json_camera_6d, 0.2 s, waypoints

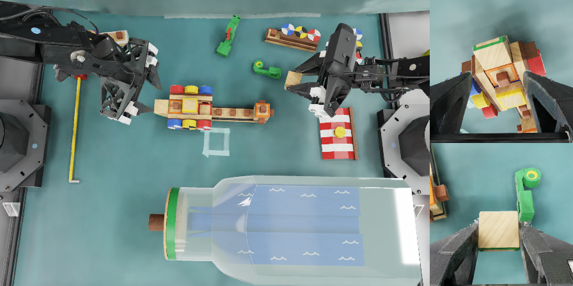R 177 -137 648, -72 -11 69, 30 -94 16, 30. L -130 -96 605, 30 21 93, 33 -94 10, 43. Camera 667, 1 -21 -98
{"right": {"position": [0.177, -0.137, 0.648], "rotation": [-0.629, -0.322, -0.707, 0.298, -0.940, 0.163], "gripper": 0.030}, "left": {"position": [-0.130, -0.096, 0.605], "rotation": [-0.895, -0.282, 0.347, 0.334, -0.937, 0.101], "gripper": 0.043}}

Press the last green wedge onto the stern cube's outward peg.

{"right": {"position": [0.173, -0.082, 0.640], "rotation": [-0.531, -0.201, -0.823, 0.080, -0.979, 0.188], "gripper": 0.000}, "left": {"position": [-0.129, -0.098, 0.603], "rotation": [-0.957, -0.027, 0.290, 0.081, -0.981, 0.176], "gripper": 0.044}}
